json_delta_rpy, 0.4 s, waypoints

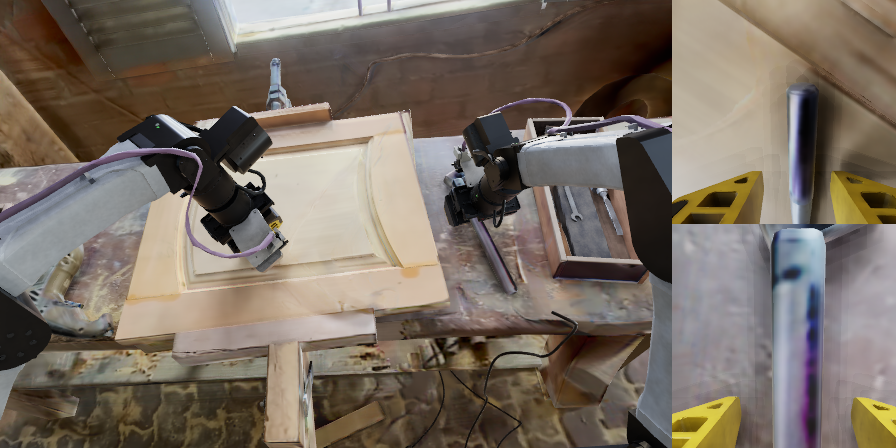R 448 -326 18, 39 6 -92, 17 -99 0, 56. L 361 55 121, 13 -18 -97, -56 80 -22, 34. Camera -47 -112 666, 61 6 -79, -4 -99 -11

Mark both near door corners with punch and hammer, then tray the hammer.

{"right": {"position": {"x": 0.1, "y": 0.1, "z": 1.1}, "rotation": {"roll": 0.4, "pitch": 0.0, "yaw": -0.1}}, "left": {"position": {"x": -1.2, "y": 1.5, "z": -13.9}, "rotation": {"roll": 1.7, "pitch": 1.1, "yaw": 0.0}, "grip": 0.35}}
